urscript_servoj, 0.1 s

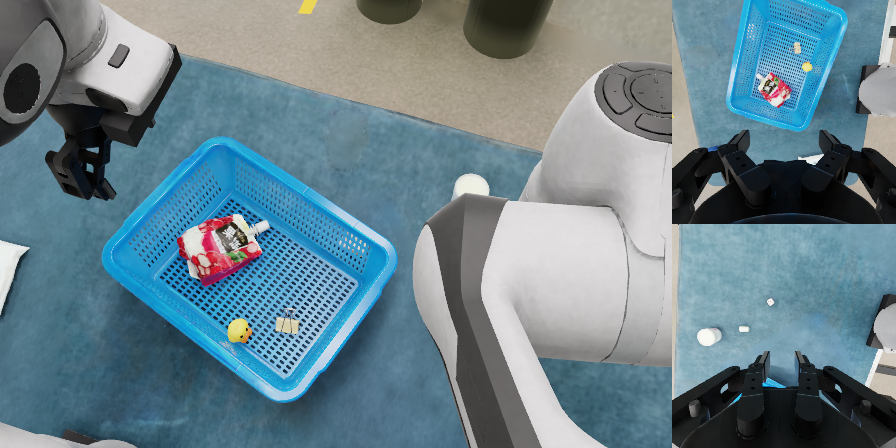R joints 7 -32 9 -154 3 123 46, 349 -156 273, 1 -4 -100, -98 -21 -1, 31. L joints 2 -41 3 -153 2 113 49, 334 284 325, 2 1 -100, -100 1 -2, 85. Camera 80 -39 892, 40 14 -91, 32 -95 0
servoj([0.1221, -0.5607, 0.1631, -2.6911, 0.0520, 2.1384, 0.8070]) # right
rq_move(161) # right
servoj([0.0399, -0.7159, 0.0497, -2.6675, 0.0428, 1.9725, 0.8509]) # left
rq_move(0) # left

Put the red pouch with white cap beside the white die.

servoj([0.1957, -0.3231, 0.2721, -2.6072, 0.0652, 2.2801, 0.8516]) # right
rq_move(160) # right
servoj([0.0840, -0.6998, 0.1163, -2.6400, 0.0972, 1.9571, 0.9379]) # left
